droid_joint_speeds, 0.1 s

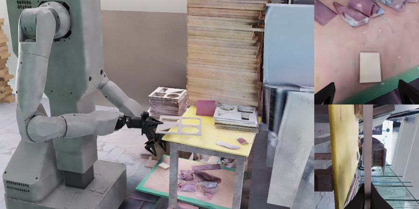R joints -3 -25 63 99 61 -51 -19, 444 44 620, 99 17 -1, 1 1 100, 6. L joints -22 26 -6 -71 5 2 23, 350 350 301, 60 -31 -74, -47 -88 -1, 82. Torso joints -480. Base. Camera 904 -1495 1307, -28 90 -34, 95 30 0

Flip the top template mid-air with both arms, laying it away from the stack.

[0.24, 0.14, -0.36, -0.14, 0.25, 0.30, 0.01, 1.00, 0.36, -0.23, -0.21, 0.56, -0.20, -0.24, -0.21, 0.08, 0.000, 0.000, 0.000, 0.00]
